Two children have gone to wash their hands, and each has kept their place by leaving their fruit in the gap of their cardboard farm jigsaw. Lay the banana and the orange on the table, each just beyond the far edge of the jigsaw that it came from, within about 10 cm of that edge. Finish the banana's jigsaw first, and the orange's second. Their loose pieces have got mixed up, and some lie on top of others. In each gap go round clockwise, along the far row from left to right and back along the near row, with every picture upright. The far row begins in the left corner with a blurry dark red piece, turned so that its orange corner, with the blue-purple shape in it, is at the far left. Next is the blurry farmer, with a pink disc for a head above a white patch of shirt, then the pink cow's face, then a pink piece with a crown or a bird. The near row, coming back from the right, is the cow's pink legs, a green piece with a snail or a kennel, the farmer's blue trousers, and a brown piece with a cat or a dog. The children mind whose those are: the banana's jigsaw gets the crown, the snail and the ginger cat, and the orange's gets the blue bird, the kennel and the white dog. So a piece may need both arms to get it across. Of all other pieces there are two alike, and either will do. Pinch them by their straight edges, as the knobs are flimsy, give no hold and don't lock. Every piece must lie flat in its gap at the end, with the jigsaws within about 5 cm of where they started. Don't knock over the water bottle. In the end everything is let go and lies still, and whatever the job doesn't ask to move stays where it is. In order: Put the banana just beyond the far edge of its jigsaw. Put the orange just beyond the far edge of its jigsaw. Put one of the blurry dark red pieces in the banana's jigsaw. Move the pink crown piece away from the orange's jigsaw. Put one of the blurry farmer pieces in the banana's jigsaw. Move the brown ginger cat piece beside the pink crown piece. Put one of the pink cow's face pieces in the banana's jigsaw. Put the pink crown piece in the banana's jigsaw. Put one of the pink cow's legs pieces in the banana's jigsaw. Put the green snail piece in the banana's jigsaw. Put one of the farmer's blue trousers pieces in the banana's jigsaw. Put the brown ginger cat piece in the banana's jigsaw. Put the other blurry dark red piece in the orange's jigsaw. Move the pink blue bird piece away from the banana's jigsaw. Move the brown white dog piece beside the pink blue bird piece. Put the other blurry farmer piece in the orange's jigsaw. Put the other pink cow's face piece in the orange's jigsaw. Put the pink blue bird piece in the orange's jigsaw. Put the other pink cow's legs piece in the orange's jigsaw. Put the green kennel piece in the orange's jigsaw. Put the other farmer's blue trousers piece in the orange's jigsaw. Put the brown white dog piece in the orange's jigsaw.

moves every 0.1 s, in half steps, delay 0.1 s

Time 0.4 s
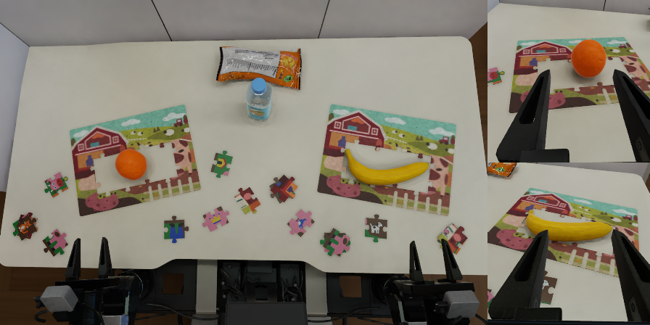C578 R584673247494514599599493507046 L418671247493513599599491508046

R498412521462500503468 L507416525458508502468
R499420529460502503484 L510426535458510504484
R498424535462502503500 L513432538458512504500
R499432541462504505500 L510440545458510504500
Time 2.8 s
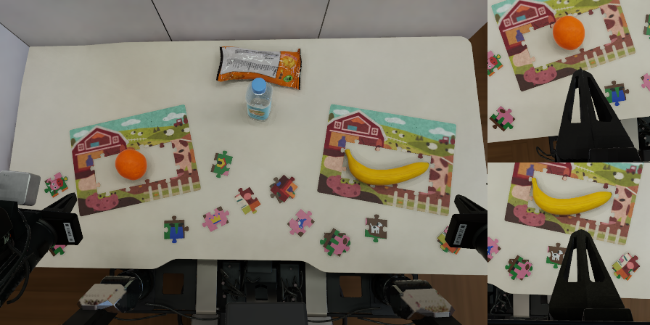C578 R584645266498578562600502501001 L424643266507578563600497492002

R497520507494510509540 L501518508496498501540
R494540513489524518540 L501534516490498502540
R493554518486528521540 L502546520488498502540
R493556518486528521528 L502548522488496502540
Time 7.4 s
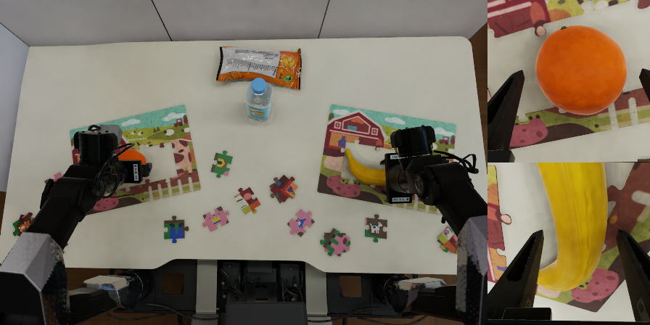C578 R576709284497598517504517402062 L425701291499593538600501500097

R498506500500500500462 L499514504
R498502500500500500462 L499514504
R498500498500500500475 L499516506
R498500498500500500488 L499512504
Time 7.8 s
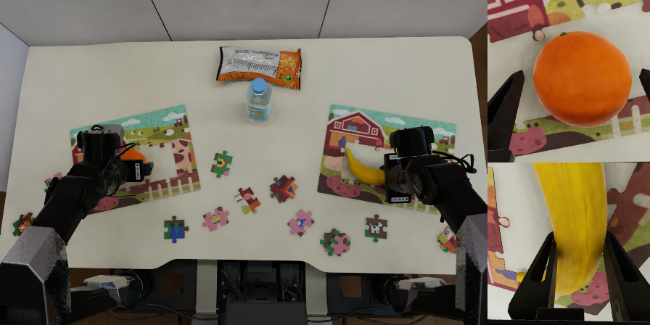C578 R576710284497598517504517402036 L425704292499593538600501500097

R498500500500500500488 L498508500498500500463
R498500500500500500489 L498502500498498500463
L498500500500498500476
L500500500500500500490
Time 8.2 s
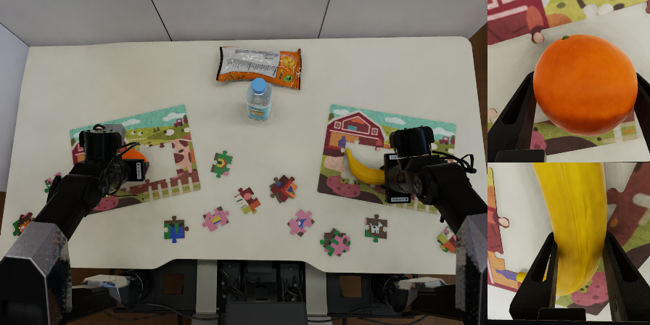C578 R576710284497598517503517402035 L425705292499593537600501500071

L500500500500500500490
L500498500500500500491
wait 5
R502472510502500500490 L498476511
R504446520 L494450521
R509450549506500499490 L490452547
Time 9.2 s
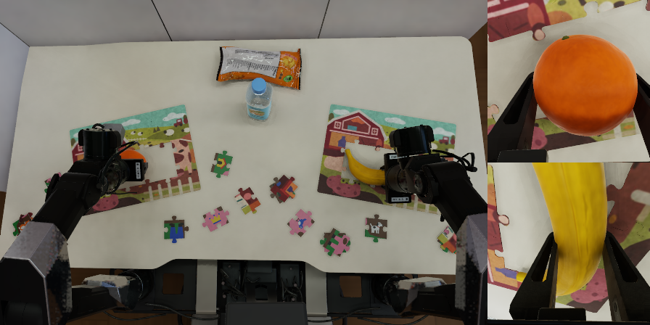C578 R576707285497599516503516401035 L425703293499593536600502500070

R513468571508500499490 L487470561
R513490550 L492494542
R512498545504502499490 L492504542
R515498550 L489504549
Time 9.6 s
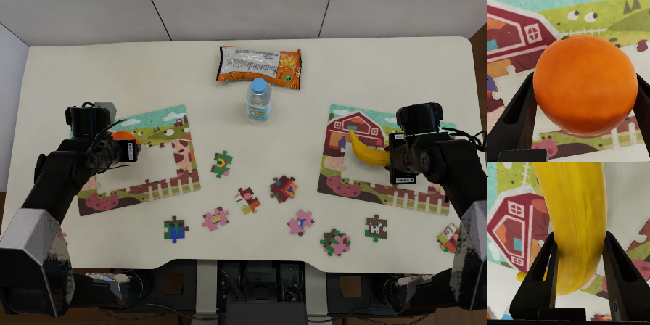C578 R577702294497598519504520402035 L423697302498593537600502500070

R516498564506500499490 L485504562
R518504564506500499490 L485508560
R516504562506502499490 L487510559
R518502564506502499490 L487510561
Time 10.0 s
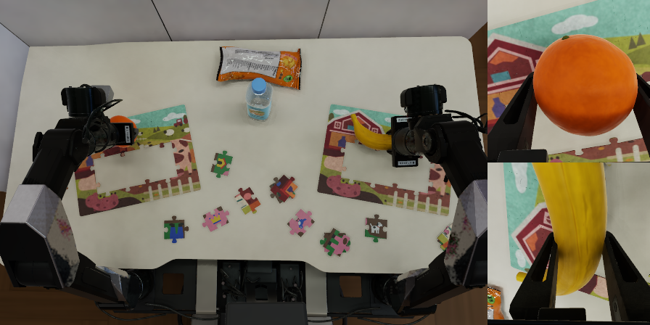C578 R579702305498597523504523403035 L420697312498593537600502500070

R518502566506500497490 L487512561
R518502564506502497490 L487512561
R518502564 L489514559
R518504562 L489518559
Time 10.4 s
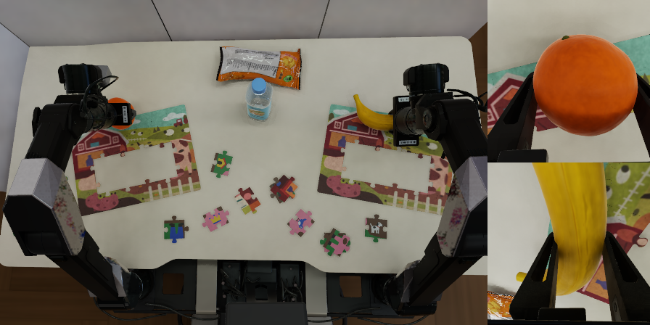C578 R581703317499596526504526404035 L418697324498593537600502500070

R519510560 L489522553
R516512552 L490522545
R513510538 L493518530
R512508530 L494516523
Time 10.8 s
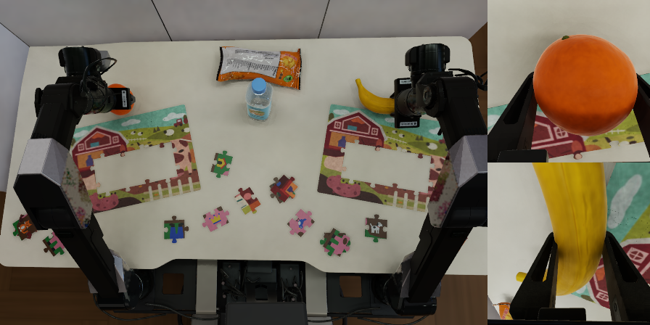C578 R583705328499596527504527404035 L416700333498593537600502501070

R511510524 L495516519
R510510521 L495514519
R508506513 L498510511
R510506508 L499508508
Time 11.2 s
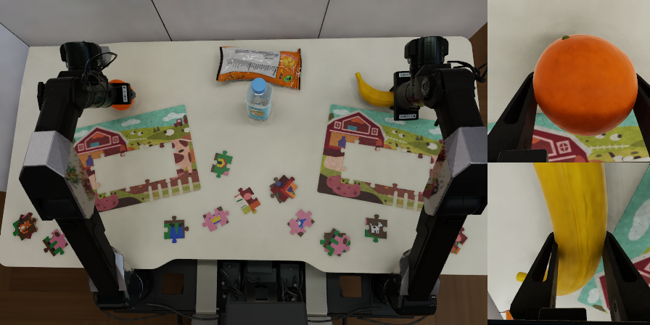C578 R584706332500596527504527404035 L415702336498593537600502501070

R510506508 L499508508
R508508511 L498510511
R508506509 L499508508
R508506509 L498508509
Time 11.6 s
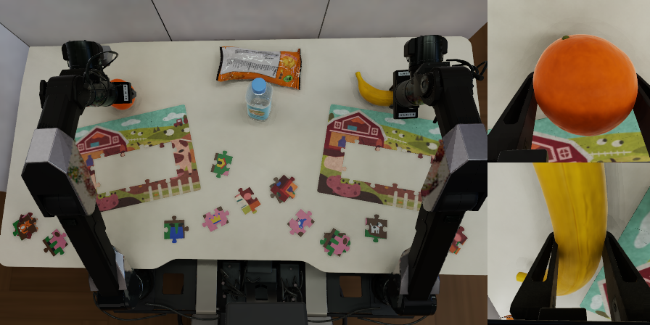C578 R584708333500596527504527404035 L415704337498593536600502501070

R508506509 L499506508
R507504507 L499506506500500500526
R507502503 L499502504500500500526
R507498503 L499500504502500500518
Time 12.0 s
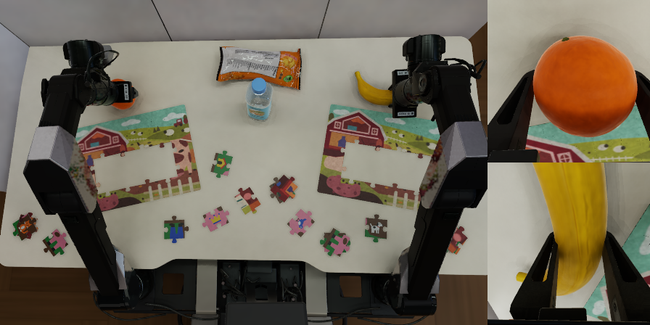C578 R585710334500597526504526404035 L414705338498593536600502501084

R507496503
R507496503
R507498503
R506498501
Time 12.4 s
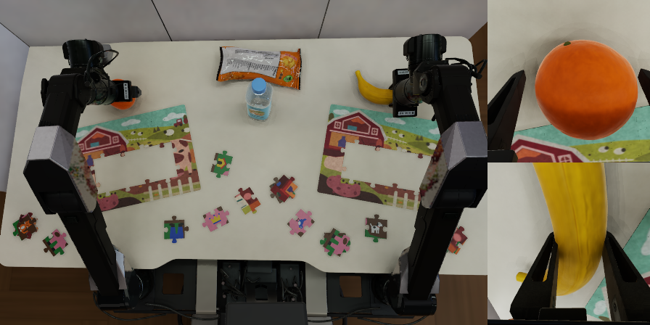C578 R585709335500596527504527404035 L414705339498593537600502501095

R502500500500500500527
R502500500500500500527
R500500500500500500518
hold
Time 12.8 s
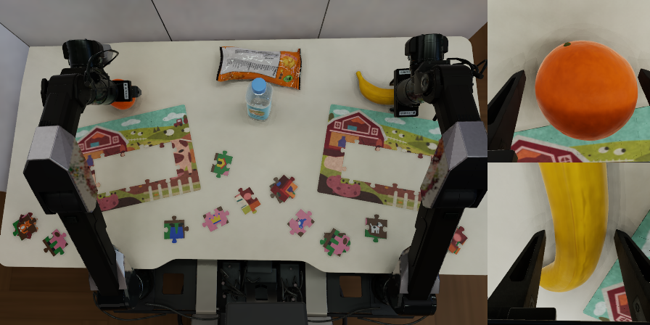C578 R585709335500596527503527404059 L414705339498593537600502501095

hold
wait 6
R499470492
R497442484
R498450490
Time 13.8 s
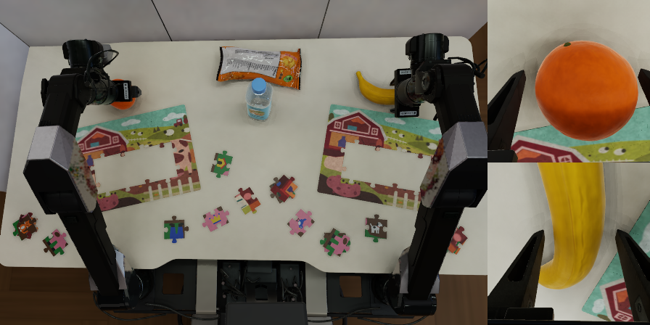C578 R585707334500597525503525403060 L414705339498593537600502501095

R478460480502492498500
R461466463495484497500
R459476463493486497500
R455484468495484497512
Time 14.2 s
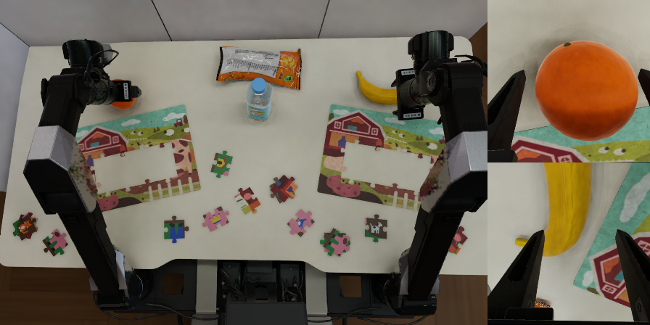C578 R582699329499597525508525403060 L414705339498593537600502501095

R453496464495480495512
R445502457493478493507
R443502456491478496500
R443502458491476496500
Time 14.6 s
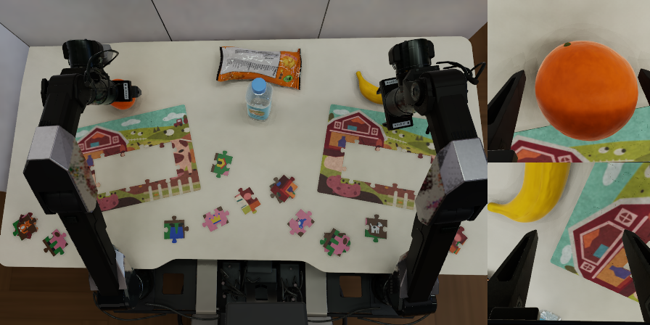C578 R575698323499598522519521404071 L414705339498593537600502501095

R445504457493476495500
R445504455493476495500
R445504457493478495500
R446504459491478496500
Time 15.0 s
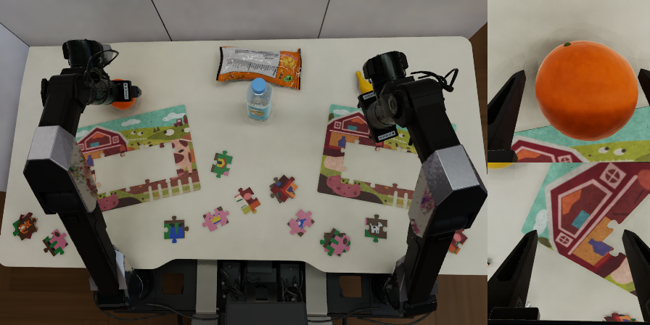C578 R564699315499599516535515408071 L414705339498593537600502501095

R445506457491476496500
R447506457491478498500 L502472489
R449504456491478498500 L502444479
R466502470495484497500 L501446484
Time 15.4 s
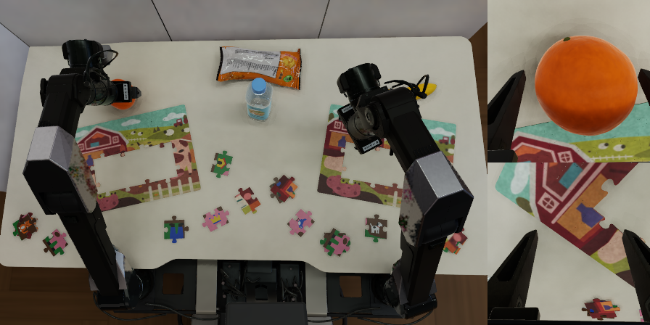C578 R555699309499599512546511412071 L414705338498593536600502501095

R469502473496486499500 L502444475500500500500
R469504473494486499500 L501446459492500499500
R464504470494484499500 L502444455492500499500
R457504463493480497500 L500460447490500500500
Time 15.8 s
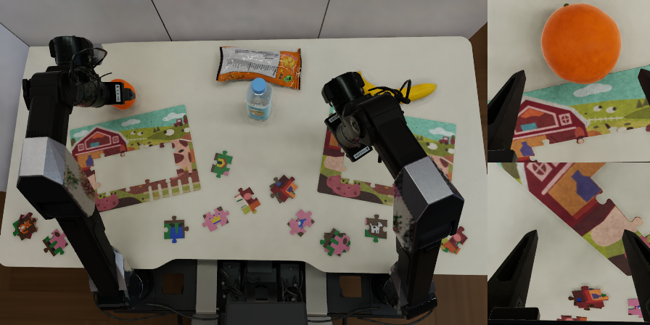C578 R548700303499600508556507417071 L415693331499594533600501501095

R452504458493478497500 L500482435484500499500
R447506455491476498500 L499494429479500498500
R447506455491476498500 L497498431480500500500
R447506457492478499500 L497502431482500499500
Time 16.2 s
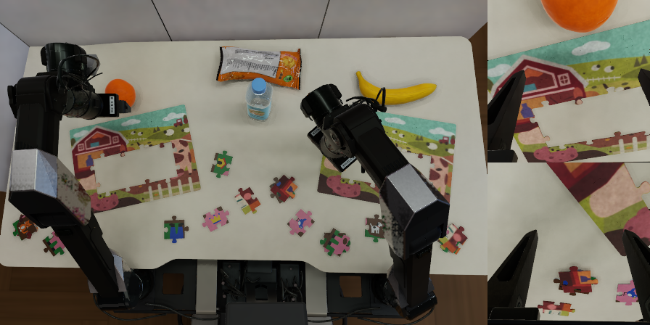C578 R540700296500600504566503425071 L415689320499597523600501500095

R445506457492478499500 L499506431480500500500
R445506457496486499500 L497508431480500500500
R445506457498494500500 L497508431480500500500
R448506459 L498510433482500499500
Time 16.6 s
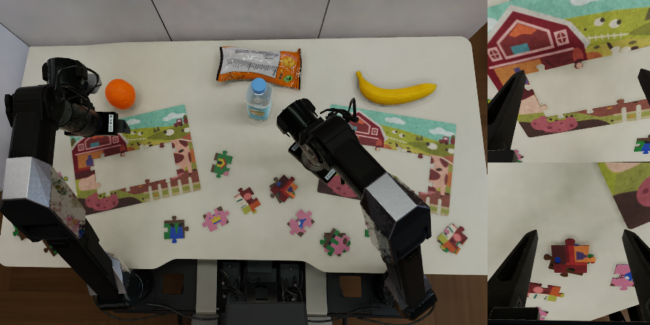C578 R530701289500600500574500432071 L415691307500600509600500500095

R457506463 L500508443484500499500
R467506474 L499506460490500500500
R474508478 L498510468
R478512482 L499512472
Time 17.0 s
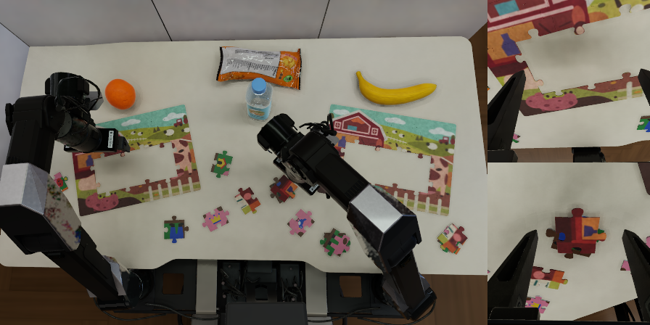C578 R523702283499600500574501433071 L415693298501600500600499500095

R481514483 L500510476
R487510486 L499504486
R492510489 L498506490
R495514493 L499510494
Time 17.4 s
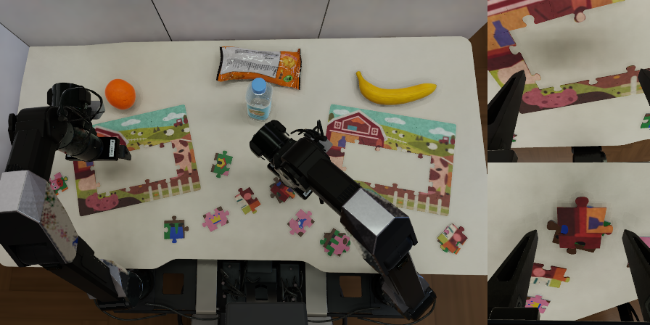C578 R520703281499600500574501433071 L415695294501600499600499500095

R494516491 L499512492
R495512493 L499508496
R497512492 L500508498
R497514494 L498512500
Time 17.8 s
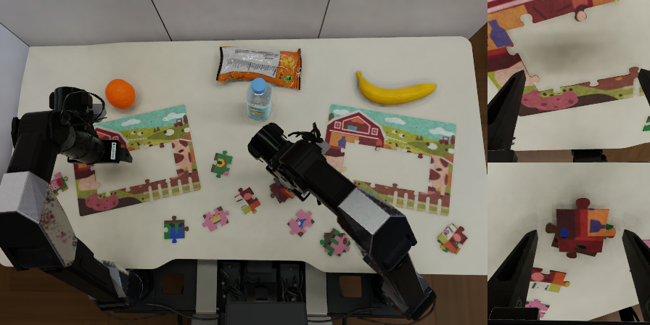C578 R520706281499600500574500433071 L415697293501600500600499500095

R499510494 L500508498
R497504494
R497500496
R497500496
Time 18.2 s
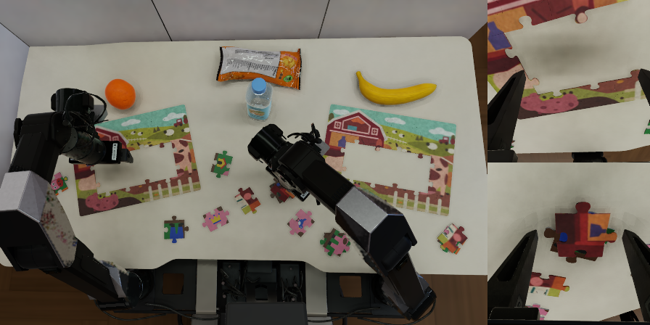C578 R520708281500600499574500433071 L415699293501600500600499500095

R497500496
R497500496
R497500496
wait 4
R504508501
R507514503
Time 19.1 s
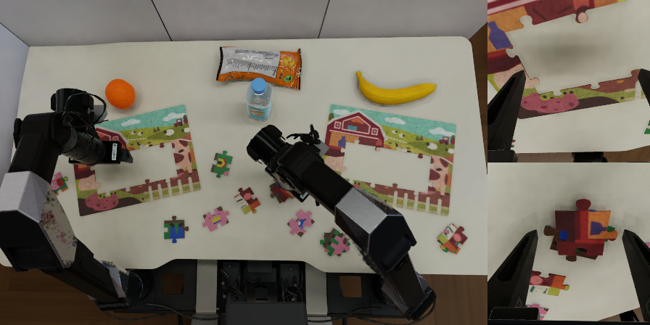C578 R519708280499600499574500433071 L414699293501600500600499500095

R511518502500502498500
R509510502
R507510503
R503512504
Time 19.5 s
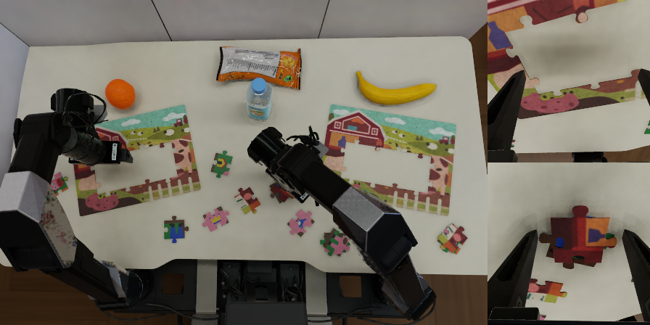C578 R520710280500600499574499433071 L414699293501600500600499500095

R505516503
R505512503
R505506503
R505504503
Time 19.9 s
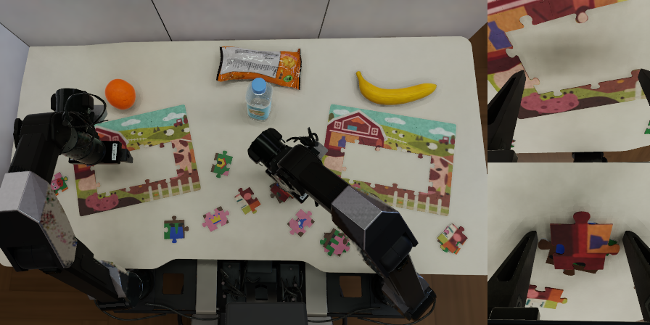C578 R520712280500600499574500433071 L414699293501600500600499500095

R505502503
R505502503
R505502503
R502502502
R502500502
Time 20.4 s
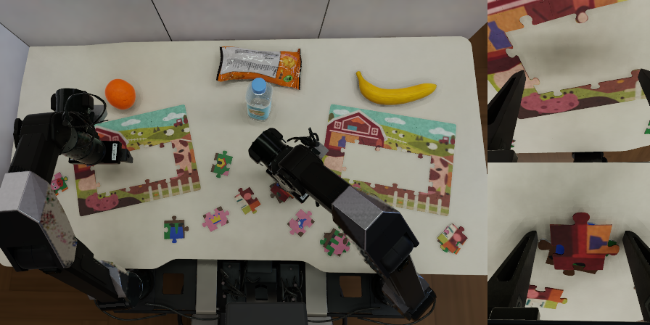C578 R520712280499600499574500433071 L414699293501600500600499500095

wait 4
R500494500
R500486500
R498488500500500500486
R496492501500500502486
R498500500500500500491
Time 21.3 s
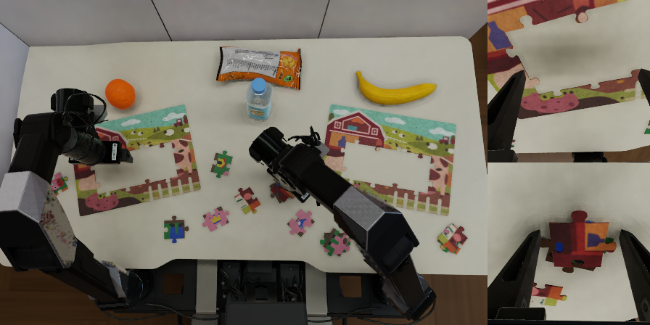C578 R520711280500600499574500433063 L414699293501600500600499500095

R498504500
R498504500
hold
hold
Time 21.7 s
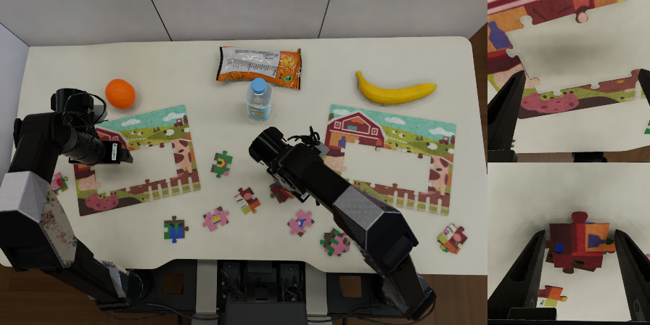C578 R520711280500600499574499433058 L414699293501600500600499500095

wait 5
R500502498
hold
hold
hold
hold
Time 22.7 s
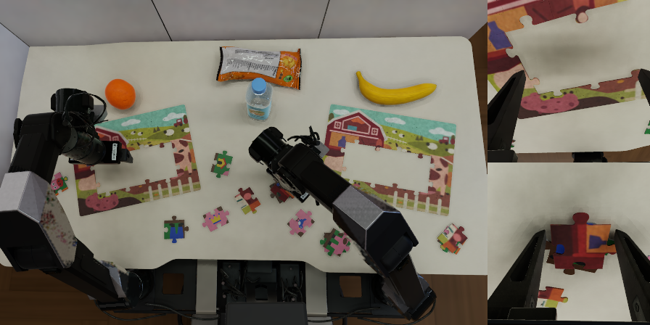C578 R520712280500600499574499433058 L414699293501600500600499500095

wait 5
R500496500
R500492500
R500494500
R498496502
R498500502
R498504500
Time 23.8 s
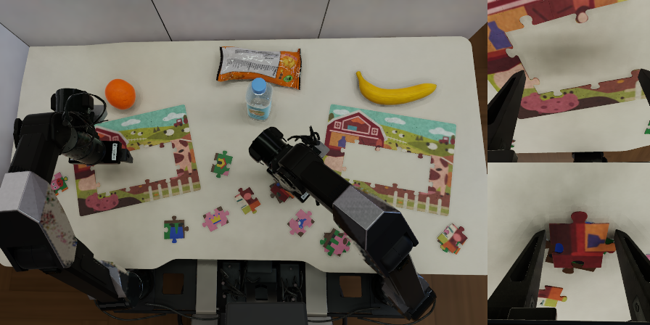C578 R520711280500600499574499433058 L414699293501600500600499500095

hold
hold
hold
hold
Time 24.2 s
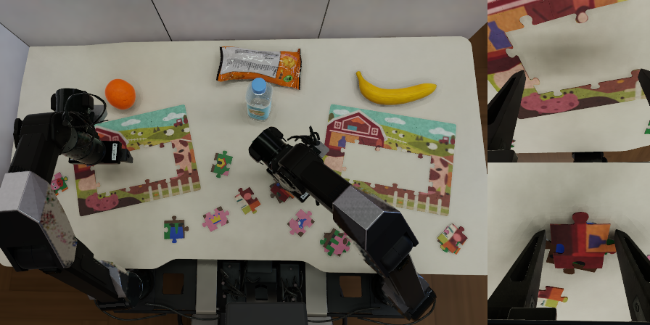C578 R520711280500600499574499433058 L414699293501600500600499500095

hold
hold
hold
hold
hold
R500502500
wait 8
R500500500500500500481
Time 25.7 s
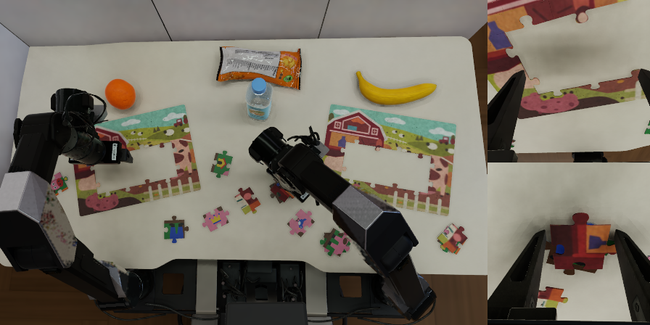C578 R520712280500600499574500433058 L414699293501600500600499500095

R500500500500500500481
R502500500500500500489
R500500500500500500495
R500500500500500500495
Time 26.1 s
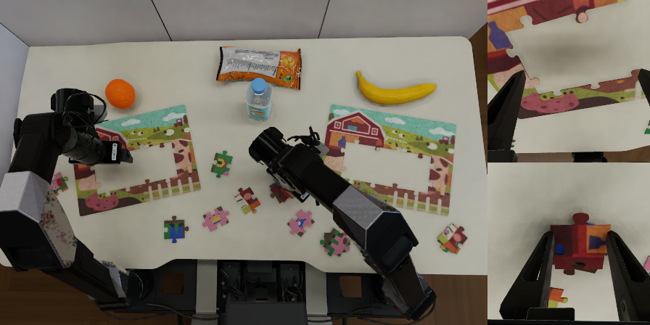C578 R520712280500600499574500433044 L414699293501600500600499500095

R500500500500500500495
R500498500500500500505
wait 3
L521502490500510500462
L543504478500522500462
R502490500 L558502473500532500475
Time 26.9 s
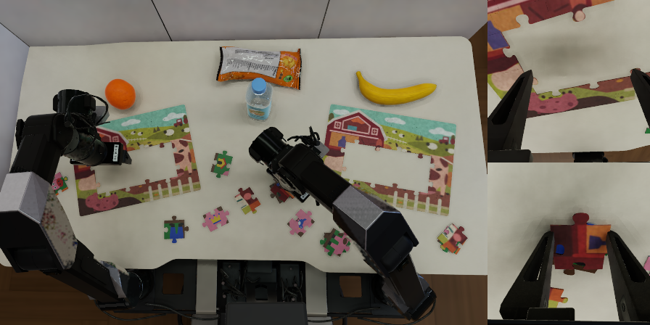C578 R520712280500600499574500433044 L416699291501600499600499496073

R500478500 L560500473500534500493
R498482502500452502500 L560502473502534500500
R496492503500404502500 L560502473502534500500
R500500502500390500500 L560502473502534500500
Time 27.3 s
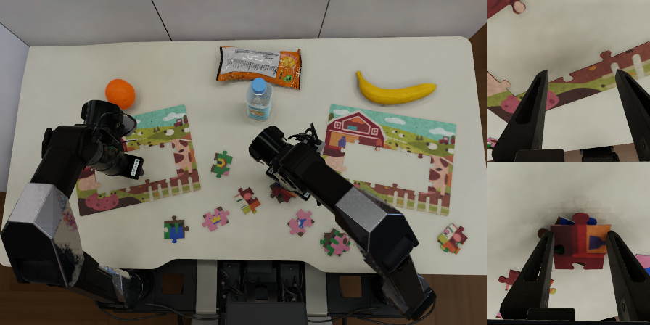C578 R520709280500600499588500453044 L427700286500600499597500474057

R500500500500390500500 L560502473500536500500
R500500500500390500500 L560504471500536498500
R500500500500390500500 L560504473502534498500
R521498512500424500500 L560504473502534500500
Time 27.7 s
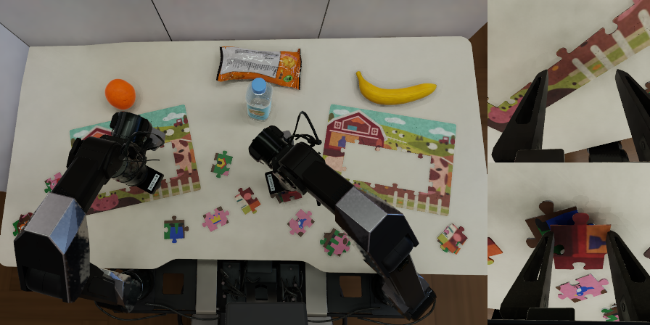C578 R520709280500600499594500533044 L438701281500600499588499453057

R543496525500458500500 L562502470500536500500
R561496533500470500500 L562502470500536500500
R566492537500472502500 L560504471500536500500
R563492535500472500500 L560504471500536498500
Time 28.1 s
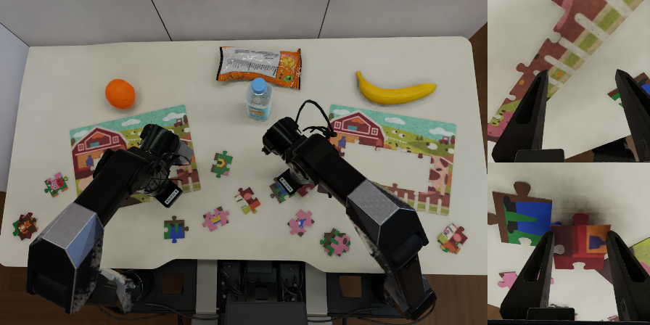C578 R528709284501600499576500565044 L449702275499600499575500434057

R563494535500472500500 L560504471500536498500
R563494535500470500500 L560506473500534500500
R565494535500470500500 L562506470500534500500
R565494535500472500500 L562508470500530500500
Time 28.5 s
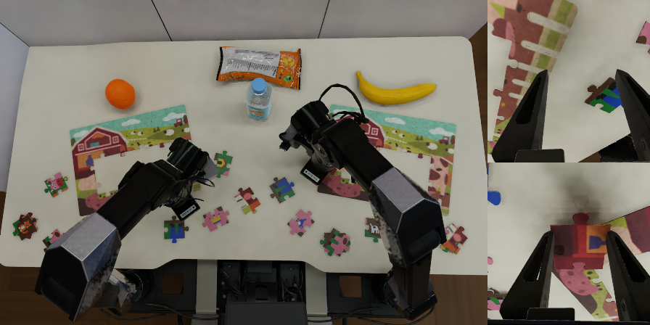C578 R538708290501600499561500579044 L458702271500600499560499420057

R565494533500472500500 L562508472500524498500
R559496532500472500500 L558508475500514498500
R550496527502476500500 L551508478
R536498520502484500500 L538508483
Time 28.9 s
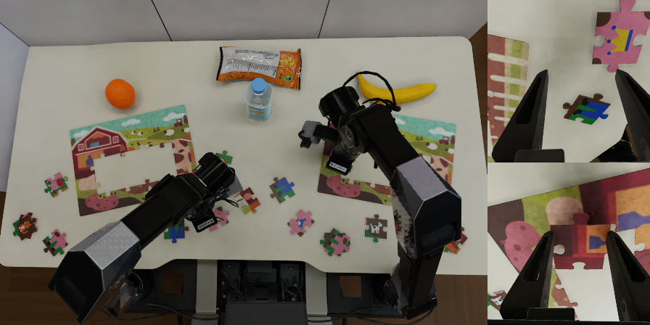C578 R551707296501600499539501592044 L470704265500600499547499412057

R530500517500482500500 L532508486
R525502516500478500500 L526508489
R523502514500482500500 L525508491
R516502509500490500500 L517506493
